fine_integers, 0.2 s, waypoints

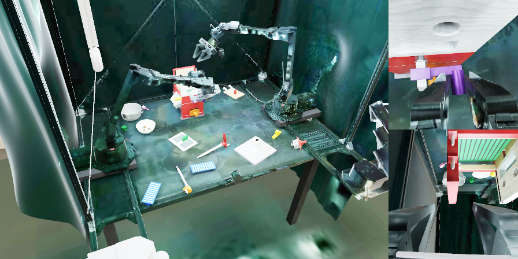R 314 -79 283, 0 70 -71, -100 1 1, 46. L 140 -41 135, 63 -14 -76, -6 -99 13, 17. Camera -1021 484 936, 73 -30 -62, -38 -93 0
31404,-7930,28345,-17532,17735,7302,4624,13990,-4147,13488,28181,-222,10107,1651

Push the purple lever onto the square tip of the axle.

31390,-7941,28319,-17548,17731,7299,4608,14923,-4134,13680,28090,-49,10170,0
